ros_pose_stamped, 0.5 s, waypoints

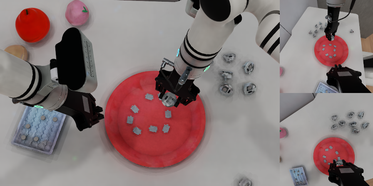R 361 -24 112, -8 16 -98, -45 -89 -11, 31. L 316 128 130, 7 -41 -91, -97 -23 3, 9. Camera 109 38 780, 36 1 -93, 2 -100 0
right_pose: {position: {x: 0.3609, y: -0.0237, z: 0.1121}, orientation: {x: -0.970, y: 0.228, z: 0.055, w: 0.069}}
right_gripper: {position: 0.0309}
left_pose: {position: {x: 0.3159, y: 0.1278, z: 0.1304}, orientation: {x: 0.767, y: -0.606, z: 0.157, w: 0.142}}
left_gripper: {position: 0.0093}

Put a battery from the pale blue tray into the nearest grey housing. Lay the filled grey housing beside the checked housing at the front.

right_pose: {position: {x: 0.3392, y: 0.0016, z: 0.1222}, orientation: {x: -0.929, y: 0.315, z: 0.140, w: 0.132}}
right_gripper: {position: 0.0180}
left_pose: {position: {x: 0.3162, y: 0.0952, z: 0.1450}, orientation: {x: 0.693, y: -0.673, z: 0.177, w: 0.187}}
left_gripper: {position: 0.0000}
